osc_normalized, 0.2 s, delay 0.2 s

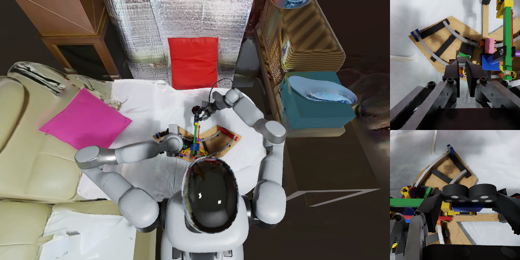R 637 11 250, 1 71 -70, 99 -9 -7, 71. L 450 135 297, 50 0 -86, -1 -100 0, 12. Camera -80 34 1396, 47 -1 -88, -2 -100 -1

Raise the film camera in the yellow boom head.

[0.000, 0.000, 0.000, 0.000, 0.000, 0.000, 0.39, -0.040, -0.056, 0.013, 0.003, -0.001, -0.013, 1.00]
